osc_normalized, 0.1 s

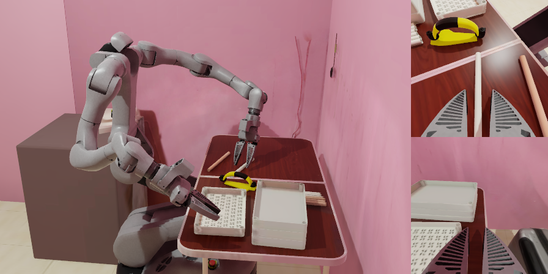R 435 -524 125, 82 1 -58, 0 -100 -1, 31. L 511 119 27, -20 -42 -89, -91 42 0, 53. Camera 530 -1766 849, -10 93 -34, 99 10 0

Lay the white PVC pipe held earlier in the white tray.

[0.000, 0.000, 0.000, 0.000, 0.000, 0.000, 0.47, 0.001, 0.001, -0.008, 0.000, 0.000, 0.000, 0.14]
